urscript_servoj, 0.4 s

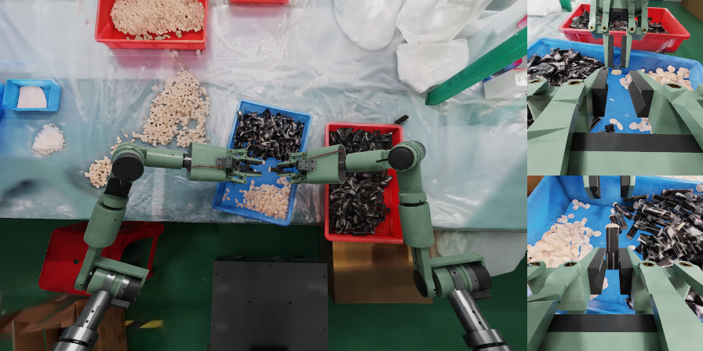R joints 145 -90 -86 -50 52 89 -71, 563 -17 74, 1 72 -69, 100 -2 -1, 13. L joints 41 90 -82 -62 -70 78 63, 562 62 104, 0 -87 -50, -100 0 0, 22. Camera 451 41 834, 12 0 -99, 2 -100 0
servoj([2.5331, -1.5625, -1.4939, -0.8647, 0.9036, 1.5598, -1.2423]) # right
rq_move(209) # right
servoj([0.7166, 1.5682, -1.4332, -1.0876, -1.2285, 1.3600, 1.0979]) # left
rq_move(179) # left

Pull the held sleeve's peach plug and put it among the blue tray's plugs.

rq_move(255) # right
servoj([0.7115, 1.5883, -1.4244, -1.0695, -1.2180, 1.3402, 1.1090]) # left
rq_move(175) # left
